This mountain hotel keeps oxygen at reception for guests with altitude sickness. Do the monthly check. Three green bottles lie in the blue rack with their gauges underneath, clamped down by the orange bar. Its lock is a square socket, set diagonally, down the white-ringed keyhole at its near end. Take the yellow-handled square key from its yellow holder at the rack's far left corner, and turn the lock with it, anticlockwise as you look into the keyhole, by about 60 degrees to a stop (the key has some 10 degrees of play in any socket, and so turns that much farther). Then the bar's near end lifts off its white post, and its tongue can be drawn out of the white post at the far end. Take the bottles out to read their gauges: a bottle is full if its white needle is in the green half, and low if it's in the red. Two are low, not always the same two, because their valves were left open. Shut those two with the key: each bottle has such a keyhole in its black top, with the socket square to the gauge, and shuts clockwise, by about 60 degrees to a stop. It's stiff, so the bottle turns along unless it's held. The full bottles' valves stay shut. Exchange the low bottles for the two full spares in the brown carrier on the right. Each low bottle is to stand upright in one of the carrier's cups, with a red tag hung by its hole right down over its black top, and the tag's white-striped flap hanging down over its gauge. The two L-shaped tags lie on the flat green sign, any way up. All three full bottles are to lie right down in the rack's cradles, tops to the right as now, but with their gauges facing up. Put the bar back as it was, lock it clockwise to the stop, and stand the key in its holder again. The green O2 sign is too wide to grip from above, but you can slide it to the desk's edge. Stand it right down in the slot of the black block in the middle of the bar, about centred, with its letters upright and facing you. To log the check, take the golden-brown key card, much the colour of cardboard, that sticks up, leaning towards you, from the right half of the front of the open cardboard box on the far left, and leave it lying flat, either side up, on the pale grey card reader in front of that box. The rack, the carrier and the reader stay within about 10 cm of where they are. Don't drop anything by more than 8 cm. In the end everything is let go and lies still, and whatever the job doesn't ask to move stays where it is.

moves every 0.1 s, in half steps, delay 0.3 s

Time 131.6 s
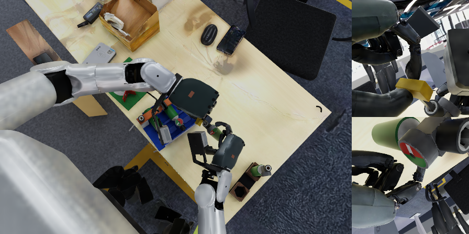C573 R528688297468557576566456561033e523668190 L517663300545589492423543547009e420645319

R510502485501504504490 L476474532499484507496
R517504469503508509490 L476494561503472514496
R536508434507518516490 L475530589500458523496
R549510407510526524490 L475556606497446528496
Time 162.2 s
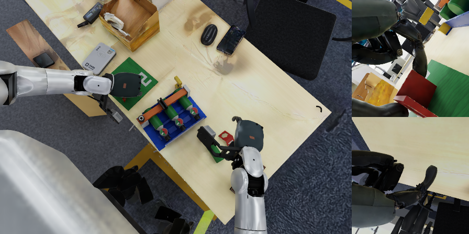C573 R546699295487597521531484594080e539661199 L456718345507588548401500514035e383642318

R490536501505546537492
R489534503507544535494e463502511
R489524503505532525495e480500508
R494518500501520516500
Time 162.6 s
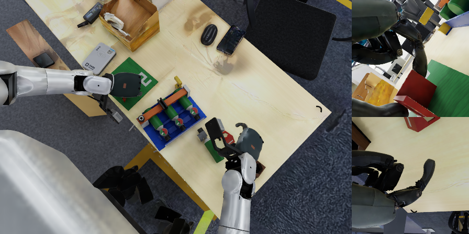C573 R546706296470588536569494572066e529664200 L456718345507588548401500514035e383642318

R497508500501508507500
R496504499
hold
hold
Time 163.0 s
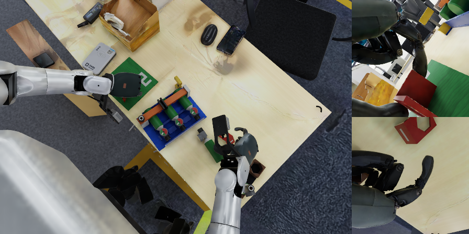C573 R545709296467584542578499563062e525664201 L456718345507588548401500514035e383642318

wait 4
R506510503493502496500
R511518506489502491500
R513526510487502490500
R514536511487502490500
R508532509493500493500
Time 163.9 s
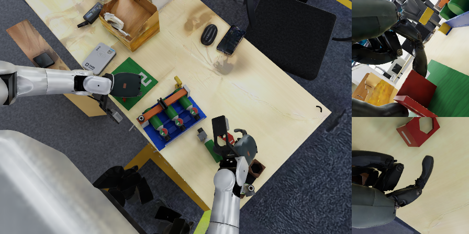C573 R546712296469587538578500562062e525663203 L456718345507588548401500514035e383642318

R501528504
R496526496496498501460e511494509
R500500500500500500460
R500500500500500500469
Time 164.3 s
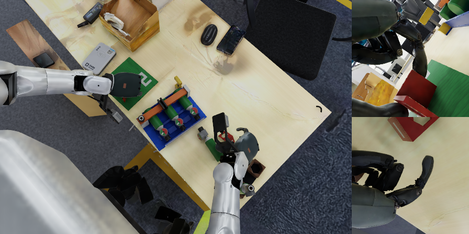C573 R549715299475590536579497561062e527661208 L456718345507588548401500514035e383642318

R494504500501498501482
R494508497
hold
hold
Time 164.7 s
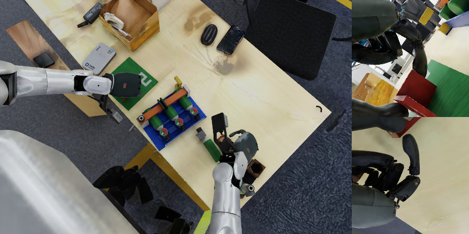C573 R548718298473590535578499562000e528661208 L456718345507588548401500514035e383642318

hold
R497482500
R494464500
R451466478492496489538
R403476458486494477538
R408500458489494486535
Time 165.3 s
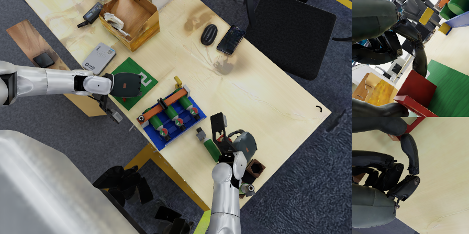C573 R545712298474590534578498563006e525662205 L456718345507588548401500514035e383642318

R439516470493496493519
R475510486496500496509
R490502496
hold
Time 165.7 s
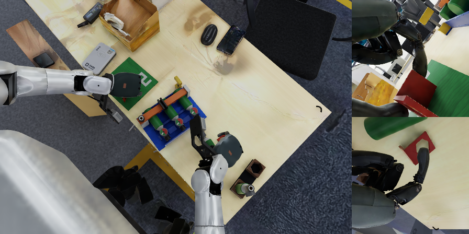C573 R531712292483595527575494566045e520665199 L456718345507588548401500514035e383642318

hold
hold
hold
R506514500
